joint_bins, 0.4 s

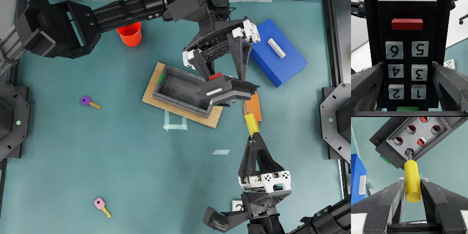R joints 45 24 20 -65 117 54, -69 -153 191, 99 15 4, -2 -8 100, 15. L joints 25 57 -47 -89 104 137, 41 -104 205, -98 -18 3, -17 79 -60, 48. Camera -149 -7 769, 21 1 -98, 0 -100 -1

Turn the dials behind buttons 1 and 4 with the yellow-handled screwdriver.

128 127 128 130 127 222 0 128 128 128 128 128 128 14
